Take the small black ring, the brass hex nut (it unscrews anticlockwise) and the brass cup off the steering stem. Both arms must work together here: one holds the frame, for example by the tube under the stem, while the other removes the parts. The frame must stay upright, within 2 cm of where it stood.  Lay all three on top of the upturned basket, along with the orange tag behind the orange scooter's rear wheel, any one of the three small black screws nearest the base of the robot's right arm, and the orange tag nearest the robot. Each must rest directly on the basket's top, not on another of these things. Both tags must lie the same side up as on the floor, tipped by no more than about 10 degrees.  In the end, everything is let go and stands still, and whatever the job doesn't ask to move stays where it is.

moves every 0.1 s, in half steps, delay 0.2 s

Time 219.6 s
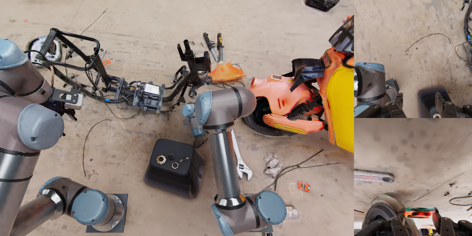C559 R576769420581554523473500596049 L407649333500600500540500591057

R365352361500548498490
R359354361500548498490
R351358357500548498490
R345362357500546498490
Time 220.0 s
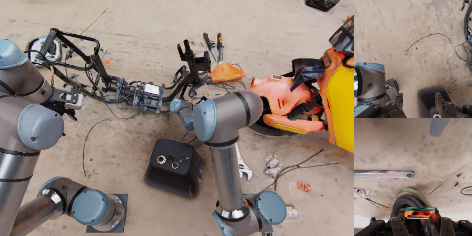C559 R561753404584554507491500600049 L407649333500600500540500591057

R339372358500544498490
R333382362500542498490
R325396366500538498490
R319408368500534498490
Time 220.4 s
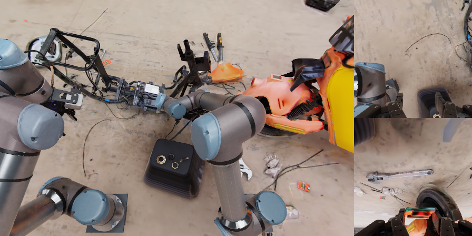C559 R542737388584554491510501599049 L407649333500600500540500591057

R311426374500530498490
R305442376500524498490
R301470384500516498490
R298490392500506498490
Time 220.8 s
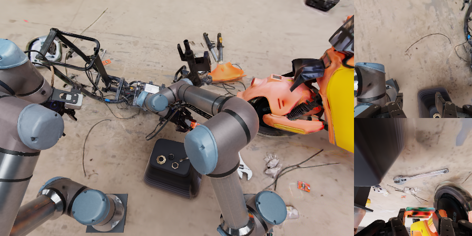C559 R520727372582554480524500597049 L407649333500600500540500591057

R316518408500494498490
R334540424500484498490
R371560445500474498490
R403572462500468498490
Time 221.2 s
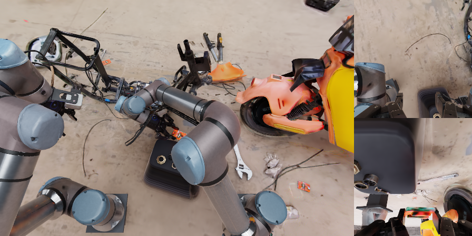C559 R496726360582553479525500597049 L407649333500600500540500591057

R438574477500470500490
R462574489500474500490
R480568494500482500490
R492564496498490498490
